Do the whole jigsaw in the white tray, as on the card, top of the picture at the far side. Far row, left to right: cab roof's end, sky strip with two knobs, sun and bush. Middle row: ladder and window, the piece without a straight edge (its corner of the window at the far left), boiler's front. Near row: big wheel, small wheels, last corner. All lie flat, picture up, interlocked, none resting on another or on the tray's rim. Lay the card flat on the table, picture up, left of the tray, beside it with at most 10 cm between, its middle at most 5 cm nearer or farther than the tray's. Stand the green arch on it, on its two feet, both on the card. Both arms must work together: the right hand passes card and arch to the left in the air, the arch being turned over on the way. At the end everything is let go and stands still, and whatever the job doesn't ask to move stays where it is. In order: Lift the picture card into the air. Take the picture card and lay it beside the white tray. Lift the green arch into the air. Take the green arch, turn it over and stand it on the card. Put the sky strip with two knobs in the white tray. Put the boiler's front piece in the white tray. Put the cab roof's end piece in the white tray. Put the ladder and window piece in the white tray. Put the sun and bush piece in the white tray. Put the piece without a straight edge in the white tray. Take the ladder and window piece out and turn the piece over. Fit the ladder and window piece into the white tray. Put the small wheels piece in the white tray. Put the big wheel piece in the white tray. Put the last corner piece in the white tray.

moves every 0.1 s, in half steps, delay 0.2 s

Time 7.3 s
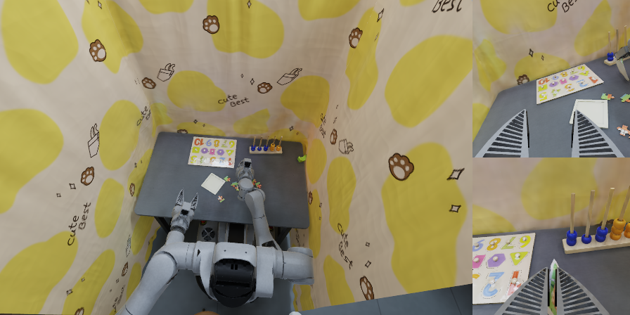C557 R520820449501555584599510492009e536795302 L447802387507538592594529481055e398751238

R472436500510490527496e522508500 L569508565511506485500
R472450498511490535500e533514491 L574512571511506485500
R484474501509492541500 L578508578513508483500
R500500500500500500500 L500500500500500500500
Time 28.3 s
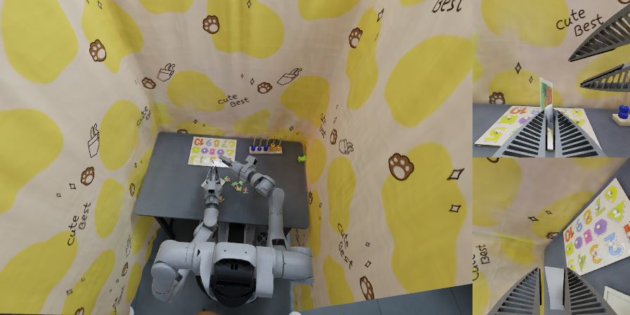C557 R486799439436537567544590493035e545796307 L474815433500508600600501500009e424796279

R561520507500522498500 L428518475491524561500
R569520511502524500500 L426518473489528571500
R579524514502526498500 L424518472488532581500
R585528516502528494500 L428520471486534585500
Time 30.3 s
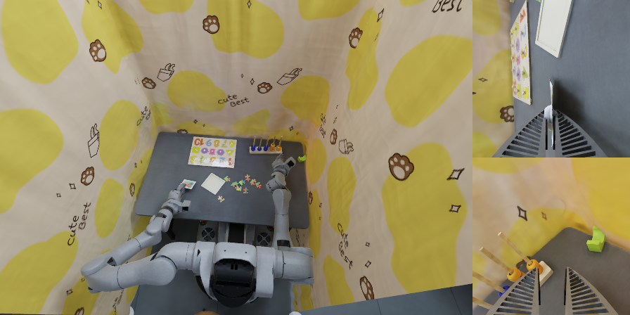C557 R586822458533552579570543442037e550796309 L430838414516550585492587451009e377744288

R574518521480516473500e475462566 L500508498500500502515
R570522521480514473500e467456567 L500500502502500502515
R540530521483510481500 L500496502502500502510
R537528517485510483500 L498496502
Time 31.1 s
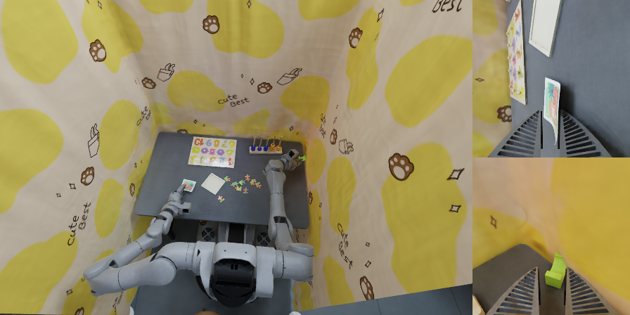C557 R610832464563554556565504424037e547785331 L430841413515550585492587451024e378747286

R498506502 L495500464
R504502500 L495498460
R504502500 L499486462
R504500500e486492505 L501474464
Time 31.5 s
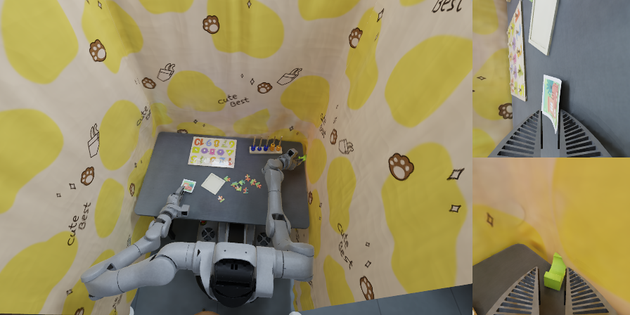C557 R611833465565553554564500423037e544781334 L428840409515549586491587452024e377745282

R504500500e484490505 L504468470
R492504501 L504466474
L502472480e503488460
R504502498 L503482482e505496464
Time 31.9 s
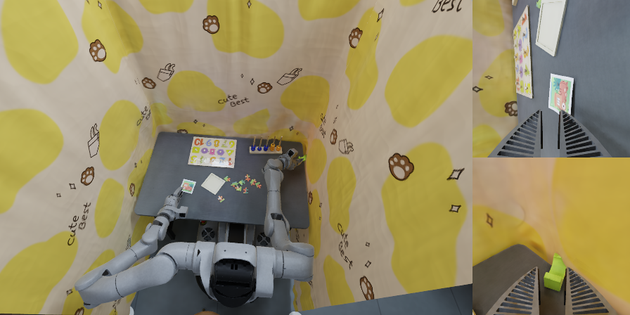C557 R611833465565553554564500423037e543781335 L427833405515549586491587452024e377740276

L501490490
L504498496
L504500498
L504500498
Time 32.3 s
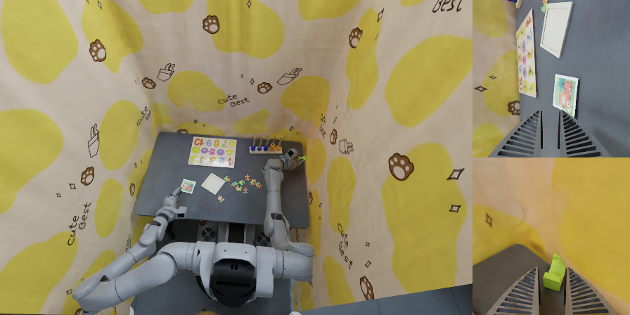C557 R611833465566553554564500423037e543780335 L427829403515549586492587451024e378738270

hold
hold
R502504500
R502506500
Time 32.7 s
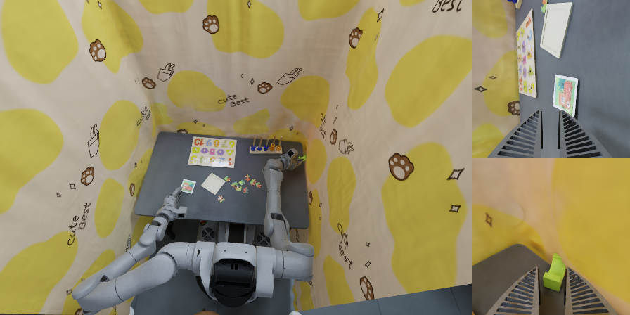C557 R612833465566553554564500423037e542780335 L427829403515549586491587451024e378738270

R504514502
R508518501
R510518503
R510518505
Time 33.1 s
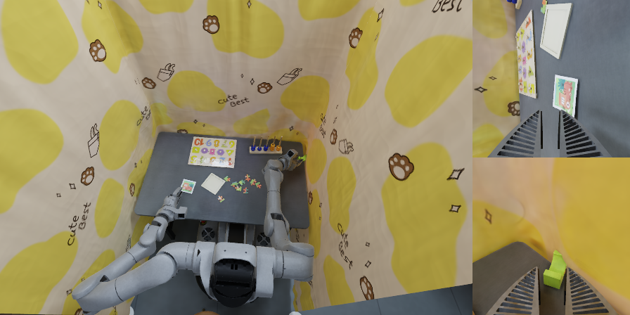C557 R611835465565553554564500423037e543780335 L428829402515549586491587451024e378738270

R511514507
R513510507
R513508507
R511508507
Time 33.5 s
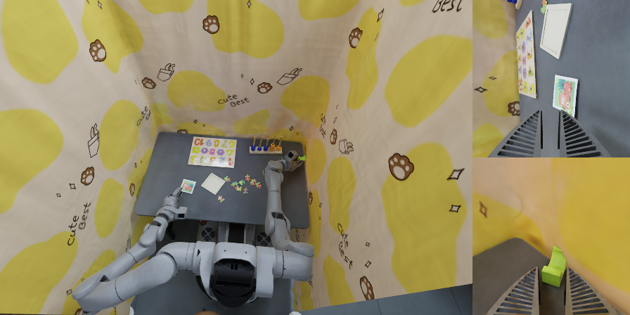C557 R613840466565553554564500423037e544780336 L428829402515549586491587451024e378738270

R511506507
R511504507
R508502505
R506500504
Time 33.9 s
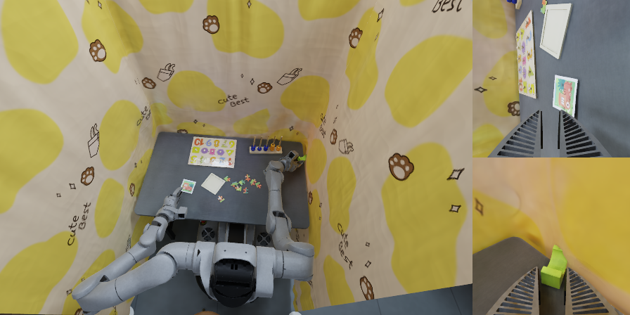C557 R614842467565553554564500423037e545779338 L428829402515549586491587451024e378738270

R504500502500500500495
R504498502500500500495
R502498502500502500490
R502498502500502500490
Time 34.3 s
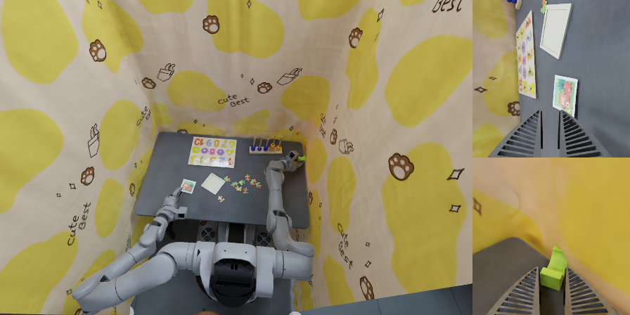C557 R615842467565553554564500423034e545778339 L428829402515549586491587451024e378738270

R502498500500500500490
R502498500500500500495
R500504498500500500495
R500506496500500500495
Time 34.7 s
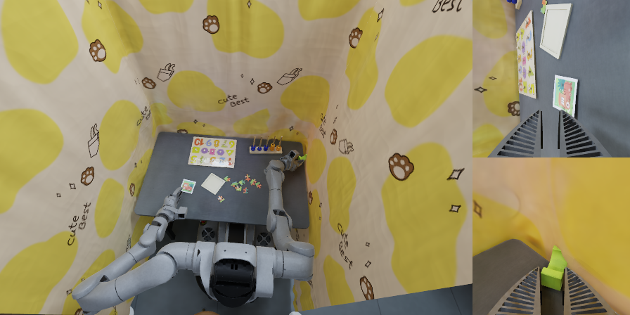C557 R615841468565553554564500423032e546778339 L428829402515549586491587451024e378738270

R500502498500500500505
hold
hold
hold
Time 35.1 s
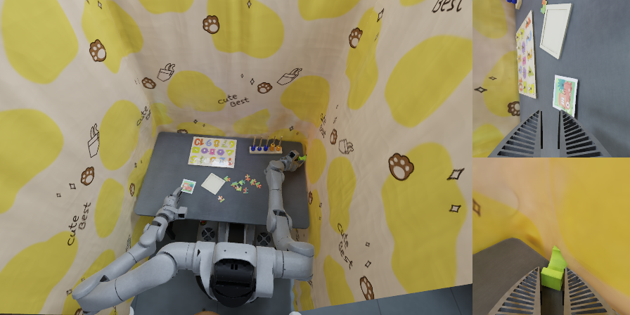C557 R616842467565553554564500423032e546778339 L428829402515549586491587451024e378738270

R498494500 L500500500500500500525
R494488498 L500500500500500500525
R486480495 L500498502500500498512
R477472494 L502498502500498496500
R467466492500496504500 L500496504497494490500e507516481
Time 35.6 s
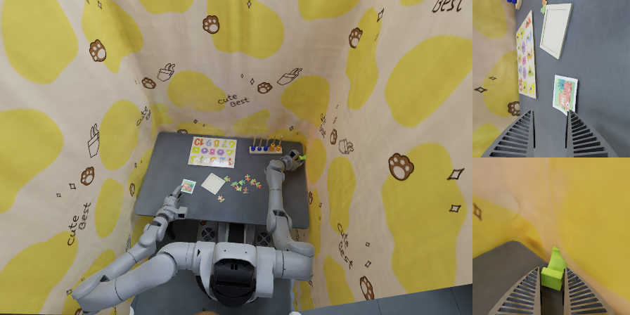C557 R615840467566553554563500423032e545778338 L428829402515549586491587451047e378739270

R457464489502492506500 L503492508497492484500e508520477
R447468486505486508500 L507482514496490478500
R441474482505484510500 L509482513496488474500
R437482483507480514500 L509476517498486470500
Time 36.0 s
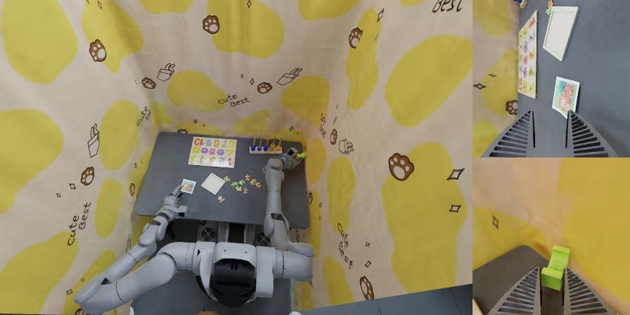C557 R609831466562553558566503425032e542781333 L429828403516550585500586449047e379741267

R433488483509476517500 L511476517496484468500
R430494479509474517500 L514472521497482462500
R426496479511474517500 L510472523499478458500
R418496478511474519500 L512472523501476454500
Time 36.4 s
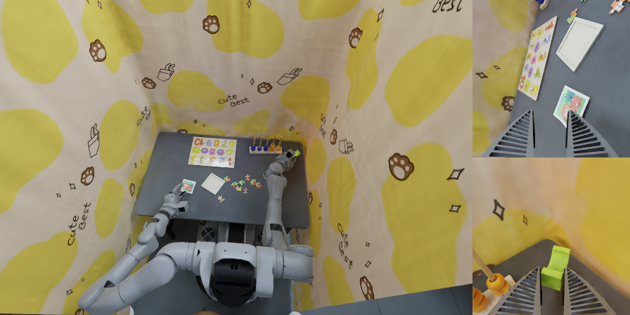C557 R597827465549554568575514435032e541787324 L431826404518550585520582447047e380745264

R414496474510472521500 L512468525500474452500
R408494475510472521500 L510468527502472448500
R410494473512474521500e522526444 L512468529502470444500
R402492471512476523500e524524446 L512470529504468442500
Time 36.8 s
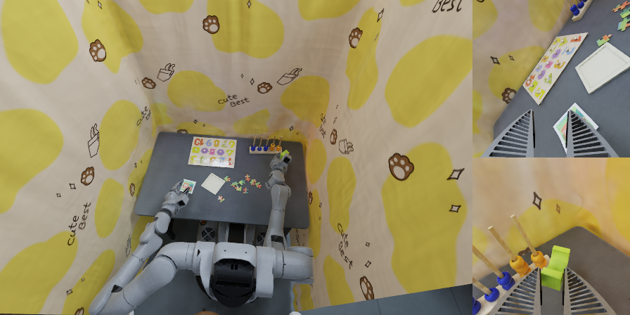C557 R578823461524553582583532455032e541794312 L435821408520545587557567453047e387756259

R404490471510476521500 L512470529503466440500
R398488474510476523500 L512472529503466438500
R392488472508476523500 L512472529503466436500
R389490470506478524500 L512476529501466434500
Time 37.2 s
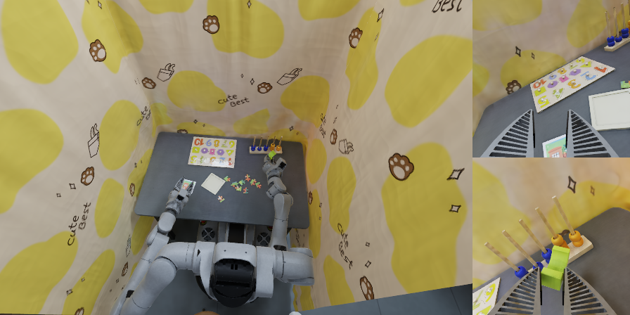C557 R560821457503548588583547471032e544797303 L439816412518537591585541467047e396768255

R386488473506476526500e506508469 L514478527501468434500
R386486473506476526500e512508473 L516480527499470432500
R396488474506478524500 L516482527499472432500
R392490474506476526500 L518484527497478432500
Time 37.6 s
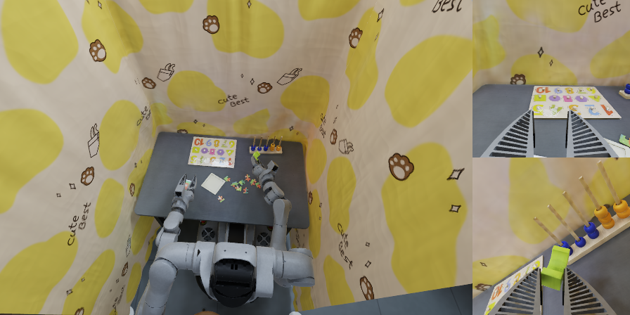C557 R536817452479541589576563489032e544798297 L443812417512529595599497489047e414782253

R392490474504474528500 L518488525497482430500
R396488474502474528500 L516490525495486430500
R396488474504474526500 L518492525495492430500
R398484478504474528500 L522492524497498434500e522516528
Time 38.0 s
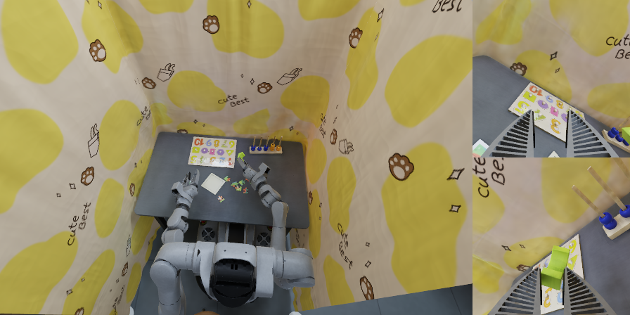C557 R511813446454530584562578506032e544799294 L447808422510526596583444506047e434791256

R406484481504472532500 L522494522499502436500e500512526
R412484483504472530500e522500530 L514498521500504442500
R416486482504474528500 L516498521502508442500
R429484489504476530500 L519496519504512446500e472508530
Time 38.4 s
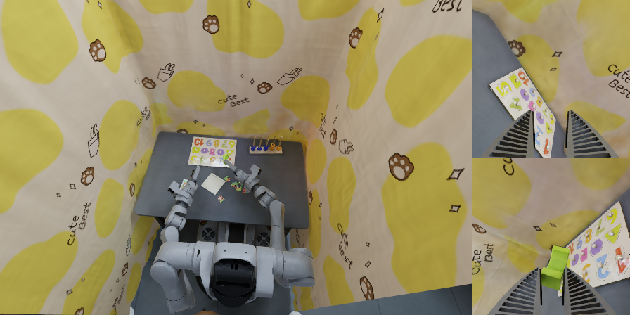C557 R493810441436517575544588518032e545799296 L450807426519521596552415509047e440795260

R433486491504476530500 L519496517506514451500e456506529
R441486492504480528500 L509500515507514459500
R449486494504482524500 L509500513509514463500
R460490497503486518500 L509496511508512469500
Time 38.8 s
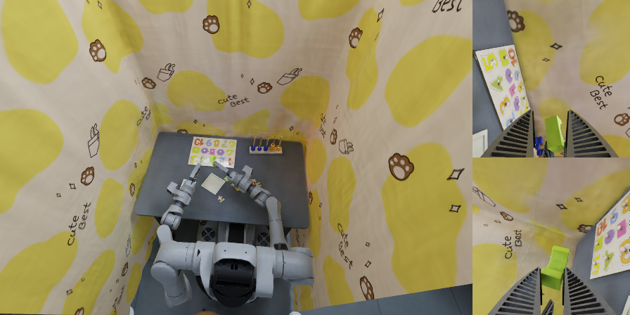C557 R475807436420497560517595527032e548798304 L454807430534507594512401503047e436797266

R468492500503488514500 L507498510506510473500
R476494502503492510500 L505494508505506482500
R484494503502496506500 L502494506503504490500
R492494503 L500492504502502494500
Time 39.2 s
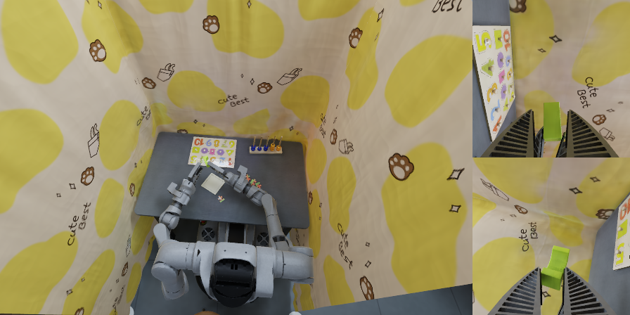C557 R467806435416485552501596529032e548795312 L455807431541495591491400499047e432798272

R496498502 L498494502
L500494500
L500494500
R498496502 L500494500
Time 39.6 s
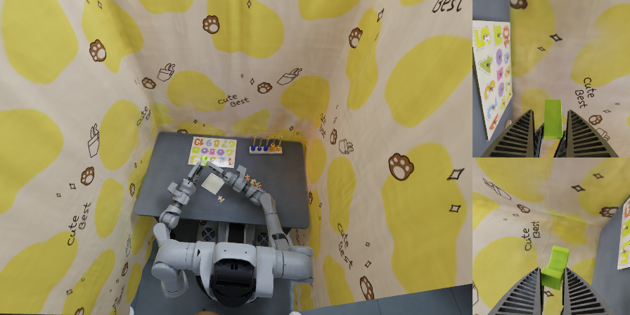C557 R465805435416483551499595530032e548795314 L456807432541493591488401498047e432798274

R498496502 L500496500
hold
hold
hold
